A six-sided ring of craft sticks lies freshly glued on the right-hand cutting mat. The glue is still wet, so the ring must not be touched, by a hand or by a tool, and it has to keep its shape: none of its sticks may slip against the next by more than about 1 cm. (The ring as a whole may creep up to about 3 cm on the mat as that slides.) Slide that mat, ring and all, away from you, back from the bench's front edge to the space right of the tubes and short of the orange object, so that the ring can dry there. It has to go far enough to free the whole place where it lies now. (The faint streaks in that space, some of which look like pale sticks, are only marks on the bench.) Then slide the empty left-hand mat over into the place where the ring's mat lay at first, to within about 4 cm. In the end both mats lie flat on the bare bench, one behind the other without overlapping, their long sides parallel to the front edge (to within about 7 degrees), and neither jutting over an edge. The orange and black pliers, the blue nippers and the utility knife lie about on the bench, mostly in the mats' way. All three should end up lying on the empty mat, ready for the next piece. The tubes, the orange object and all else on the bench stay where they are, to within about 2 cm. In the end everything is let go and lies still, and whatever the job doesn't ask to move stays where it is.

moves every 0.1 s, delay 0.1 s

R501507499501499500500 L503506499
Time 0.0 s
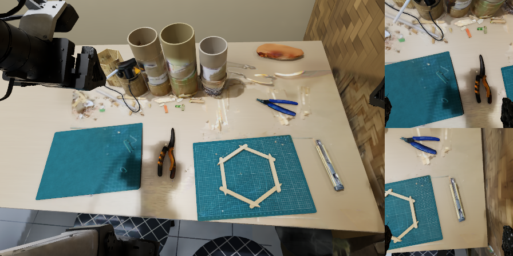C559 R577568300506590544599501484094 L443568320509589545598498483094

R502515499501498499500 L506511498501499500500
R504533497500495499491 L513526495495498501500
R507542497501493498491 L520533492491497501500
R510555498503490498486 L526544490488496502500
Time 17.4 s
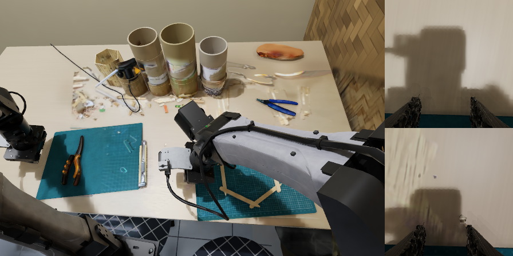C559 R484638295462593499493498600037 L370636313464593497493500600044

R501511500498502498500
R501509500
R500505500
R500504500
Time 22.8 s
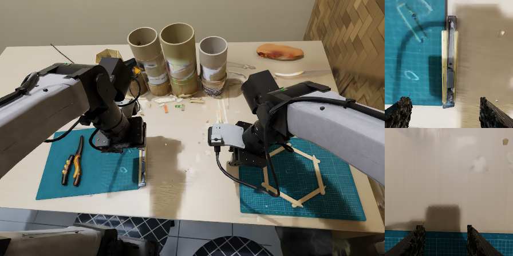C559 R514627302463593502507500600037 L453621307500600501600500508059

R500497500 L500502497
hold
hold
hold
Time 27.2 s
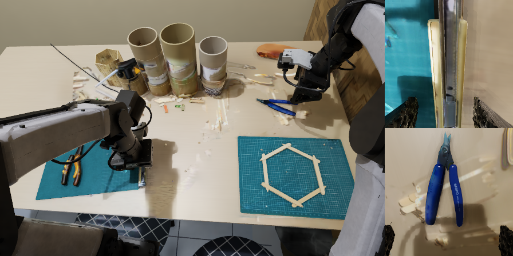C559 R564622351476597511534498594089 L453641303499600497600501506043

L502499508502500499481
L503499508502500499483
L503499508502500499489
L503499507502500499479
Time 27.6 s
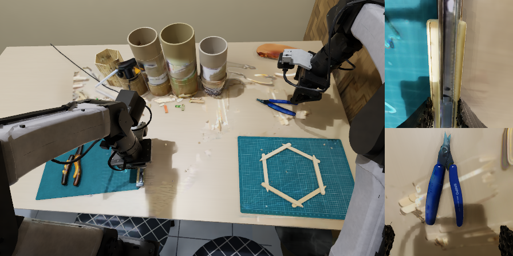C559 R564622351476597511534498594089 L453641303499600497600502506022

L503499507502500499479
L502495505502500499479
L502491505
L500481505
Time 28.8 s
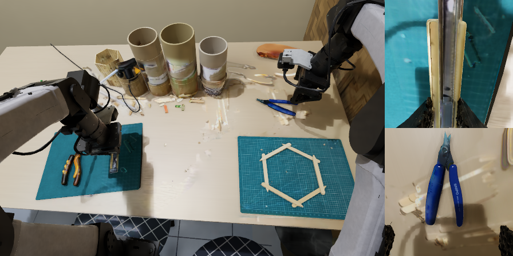C559 R564622351476597511534498594089 L433630311500600503599499512022

L462510493495507500490
L479518492496506500490
L487521497499505501490
L494519499501503501490
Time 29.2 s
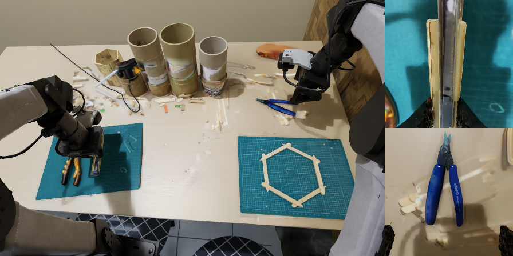C559 R564622351476597511534498594089 L422633310501600499600499508022

L496519496
L496513495
L496508495
L497504494
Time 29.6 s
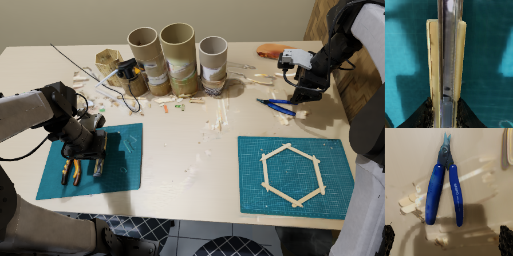C559 R564622351476597511534498594089 L422638311501600500600499506022

L498502493
L498502491498499501523
L498502491498499500523
L498502491498499500526
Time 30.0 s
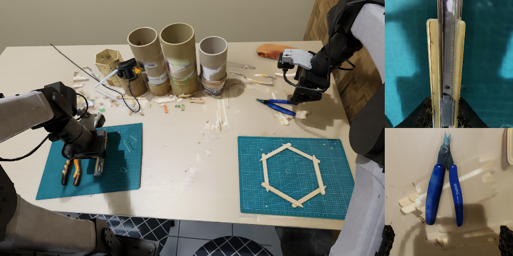C559 R564622351476597511534498594089 L422639311500600501600499505033

L498502492498499500507
L499500494
L500499497
L499499498
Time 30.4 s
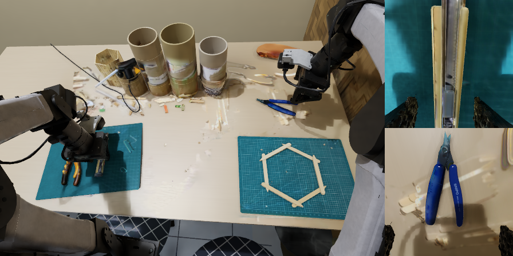C559 R564622351476597511534498594089 L421639310501600500600499506050

L499499498
L499499498
L500499498
L500498499
L500498499
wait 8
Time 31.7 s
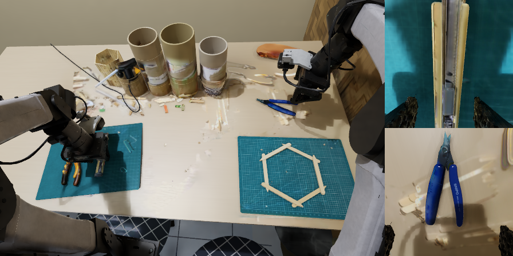C559 R564622351476597511534498594089 L421639309501600499600499506050

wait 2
L500496501
L500491501
L496482501500497502500
L492475503500493503500
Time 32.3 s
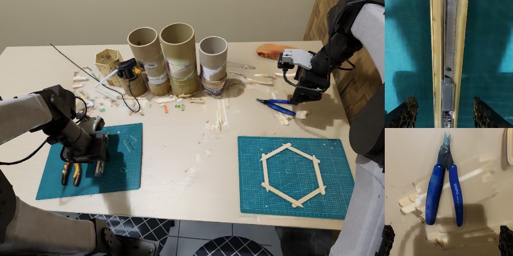C559 R564622351476597511534498594089 L422638308501600498600499506050

L478471505501481506500
L467473504501469508500
L452480501502454511500
L443485501503444513500
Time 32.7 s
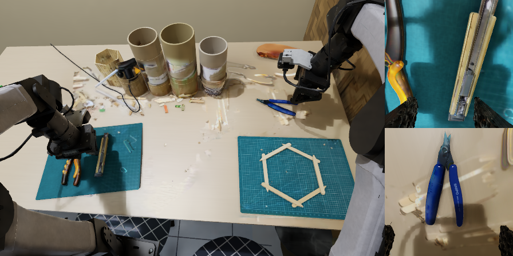C559 R564622351476597511534498594089 L415630310496600500597504524050

L437490502505438515495
L434494504507435516495
L433498505510434516500
L431499508513433518500
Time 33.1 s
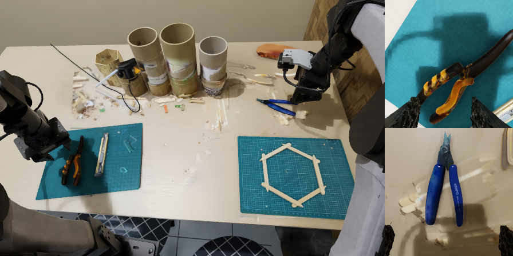C559 R564622351476597511534498594089 L396626309483599498567513573045

L433502512516439518500
L437506515517445519500
L450517515515459515500
L460526516512470513500
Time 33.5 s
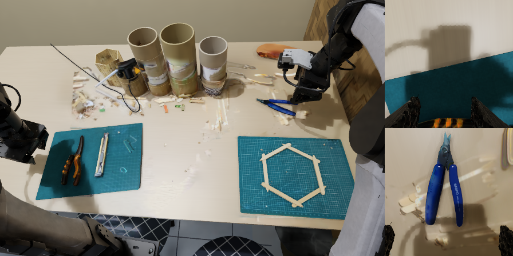C559 R564622351476597511534498594089 L379626308472596494515510598045

L471531517509481510500
L479536514506489508500
L486535510504493506500
L488531508503495505500
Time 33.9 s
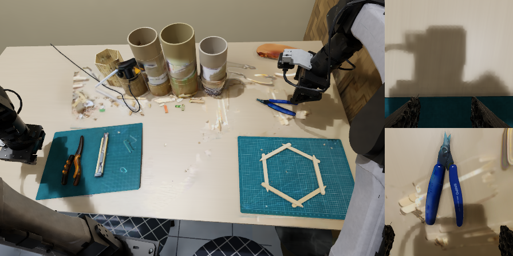C559 R564622351476597511534498594089 L373633311467594495497504600045

L488524508503496505500
L489521507503496504500
L491520505502496504500
L492519504501497503500
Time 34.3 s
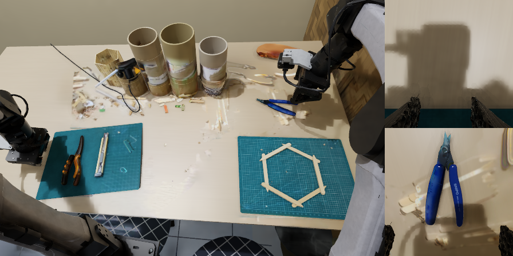C559 R564622351476597511534498594089 L372638312466594497496502600045

L493518503501497503500
L493516503501497503500
L493515503500497503500
L493514503500497503500
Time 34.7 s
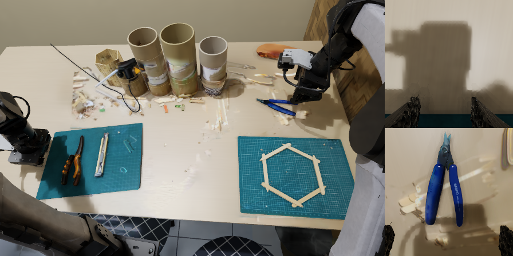C559 R564622351476597511534498594089 L372639312466594497496502600045

L494513503500497503500
L493512503501497503500
L494512503501497503500
L495510502500498502500
